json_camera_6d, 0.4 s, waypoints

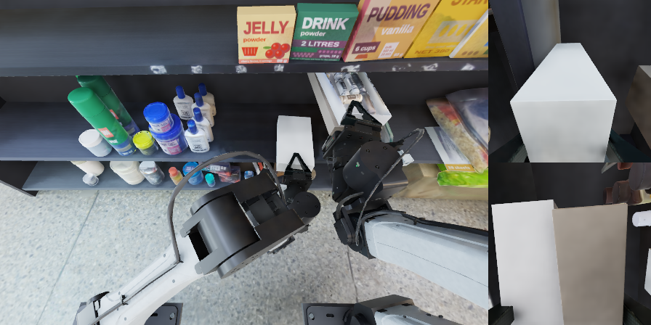R 224 -99 458, 23 -84 49, -8 49 87, 60. L 143 -1 610, 11 -83 54, 2 -54 -84, 45. Camera 541, 0 -53 -85
{"right": {"position": [0.224, -0.099, 0.458], "rotation": [0.971, 0.237, -0.039, -0.084, 0.488, 0.869], "gripper": 0.060}, "left": {"position": [0.143, -0.001, 0.610], "rotation": [-0.994, -0.098, 0.042, 0.018, -0.545, -0.838], "gripper": 0.045}}

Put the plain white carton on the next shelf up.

{"right": {"position": [0.224, -0.100, 0.456], "rotation": [0.971, 0.237, -0.039, -0.084, 0.488, 0.869], "gripper": 0.057}, "left": {"position": [0.144, -0.019, 0.584], "rotation": [-0.996, -0.063, 0.056, -0.015, -0.517, -0.856], "gripper": 0.000}}
